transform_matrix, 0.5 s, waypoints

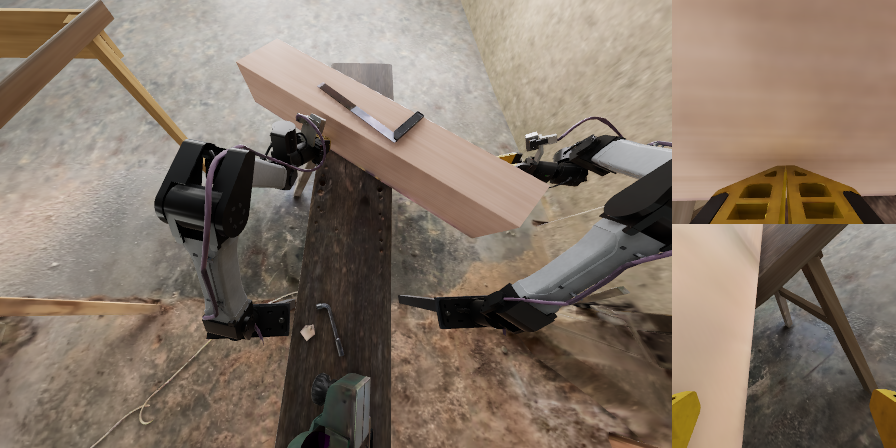R 425 -434 70, 47 78 -40, 66 -62 -42, 94. L 536 92 62, 68 -68 -28, -67 -73 15, 0. Camera 78 91 565, 32 -4 -95, -3 -100 3
right matrix: 0.580 0.662 0.474 0.425 0.065 -0.618 0.783 -0.434 0.812 -0.424 -0.402 0.070; gripper: 0.094
left matrix: 0.307 -0.668 0.678 0.536 -0.080 -0.728 -0.681 0.092 0.948 0.155 -0.277 0.062; gripper: 0.000

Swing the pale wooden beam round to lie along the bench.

right matrix: 0.685 0.607 0.403 0.396 0.039 -0.582 0.812 -0.415 0.727 -0.541 -0.423 0.078
left matrix: 0.225 -0.673 0.705 0.546 -0.064 -0.732 -0.678 0.082 0.972 0.108 -0.208 0.084
